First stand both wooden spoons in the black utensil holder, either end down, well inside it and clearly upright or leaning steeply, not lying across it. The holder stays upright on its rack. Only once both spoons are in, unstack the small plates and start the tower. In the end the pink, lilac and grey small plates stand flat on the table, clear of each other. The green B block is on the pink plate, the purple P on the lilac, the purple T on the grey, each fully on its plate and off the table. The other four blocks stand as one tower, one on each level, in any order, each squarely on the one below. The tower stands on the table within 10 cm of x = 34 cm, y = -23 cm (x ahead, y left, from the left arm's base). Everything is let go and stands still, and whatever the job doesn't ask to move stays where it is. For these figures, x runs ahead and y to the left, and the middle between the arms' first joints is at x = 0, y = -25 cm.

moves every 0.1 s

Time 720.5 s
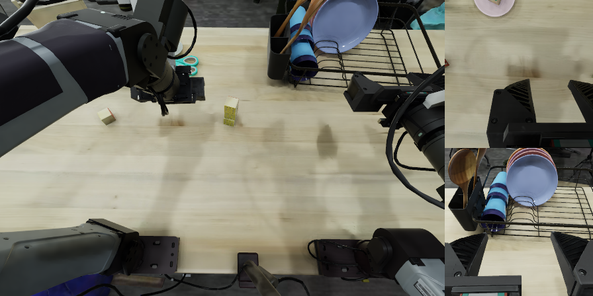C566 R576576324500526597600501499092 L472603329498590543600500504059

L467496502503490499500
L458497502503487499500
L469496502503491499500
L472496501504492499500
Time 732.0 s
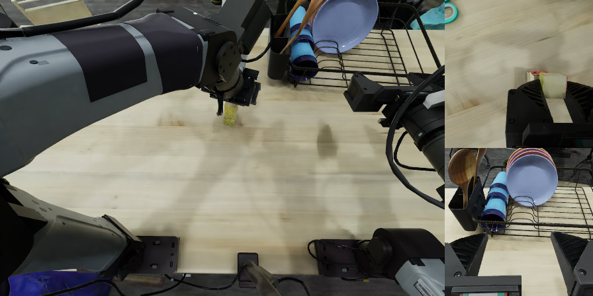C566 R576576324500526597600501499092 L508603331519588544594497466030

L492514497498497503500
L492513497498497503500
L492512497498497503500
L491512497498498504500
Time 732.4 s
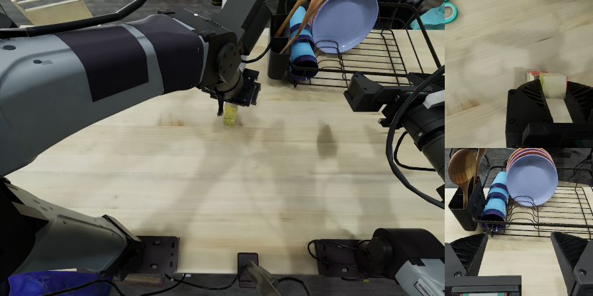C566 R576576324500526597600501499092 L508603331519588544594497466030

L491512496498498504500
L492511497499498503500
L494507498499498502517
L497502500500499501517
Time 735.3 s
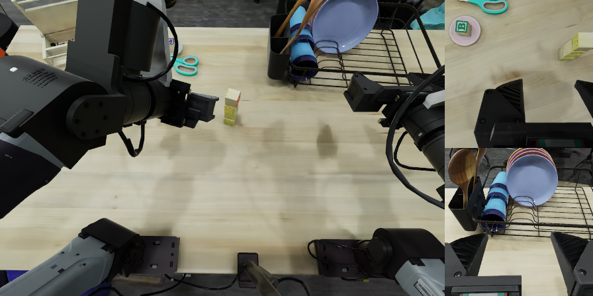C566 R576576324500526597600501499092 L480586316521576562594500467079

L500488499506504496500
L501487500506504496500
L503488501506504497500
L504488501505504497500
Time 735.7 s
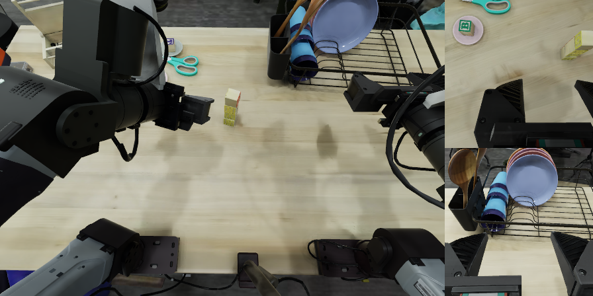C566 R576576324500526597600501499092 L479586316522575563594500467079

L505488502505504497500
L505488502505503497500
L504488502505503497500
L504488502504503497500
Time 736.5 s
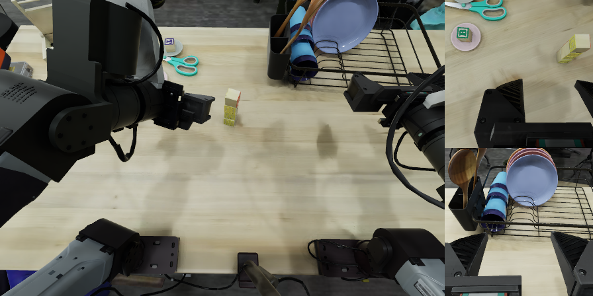C566 R576576324500526597600501499092 L480584316525572564593499464079

L501497501
L500497501
L500497501
L500497501
L500497501
L500497501
L500498501
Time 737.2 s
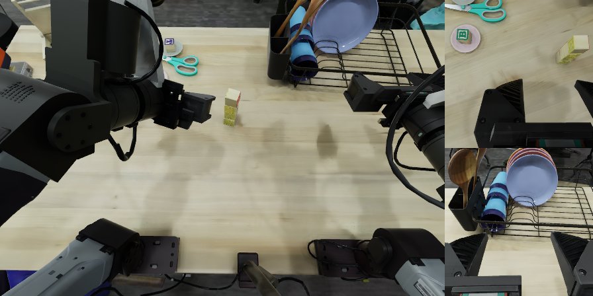C566 R576576324500526597600501499092 L480583316526572565593499464079

hold
hold
hold
hold
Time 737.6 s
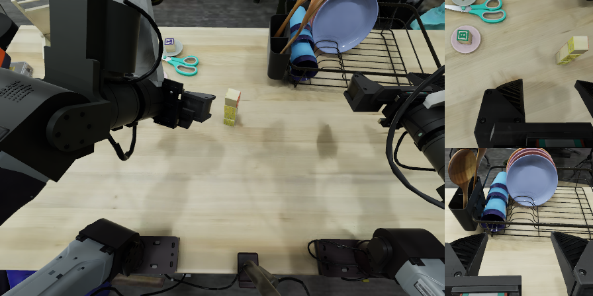C566 R576576324500526597600501499092 L480583316526571565593499464079

hold
hold
hold
hold
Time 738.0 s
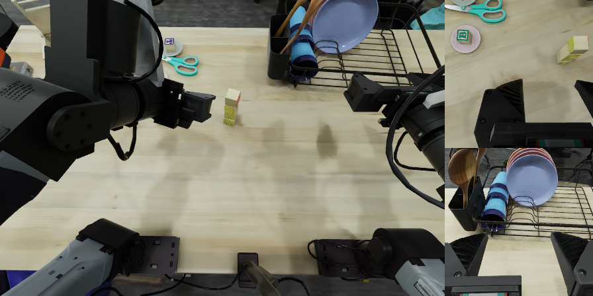C566 R576576324500526597600501499092 L480583316526572565593499464079

hold
hold
hold
hold
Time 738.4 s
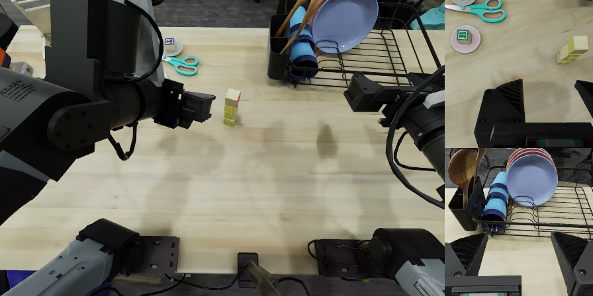C566 R576576324500526597600501499092 L480583316526572565593499464079

done
